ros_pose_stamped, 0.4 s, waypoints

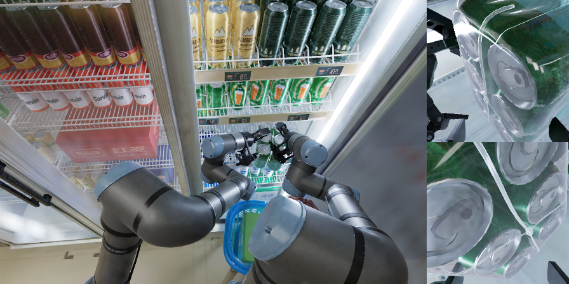R 687 -312 119, 76 0 -65, 53 57 63, 88. L 678 -220 120, 51 -74 -45, 12 58 -81, 87. Camera 73 2 890, 60 0 -80, -1 -100 0
right_pose: {position: {x: 0.6872, y: -0.3117, z: 0.1189}, orientation: {x: 0.419, y: 0.805, z: 0.196, w: 0.371}}
right_gripper: {position: 0.0876}
left_pose: {position: {x: 0.6780, y: -0.2197, z: 0.1199}, orientation: {x: -0.067, y: 0.849, z: -0.454, w: 0.262}}
left_gripper: {position: 0.0875}

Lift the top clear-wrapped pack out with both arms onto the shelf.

right_pose: {position: {x: 0.6474, y: -0.3134, z: 0.1330}, orientation: {x: 0.392, y: 0.818, z: 0.172, w: 0.385}}
left_pose: {position: {x: 0.6457, y: -0.1963, z: 0.1293}, orientation: {x: -0.062, y: 0.849, z: -0.450, w: 0.269}}
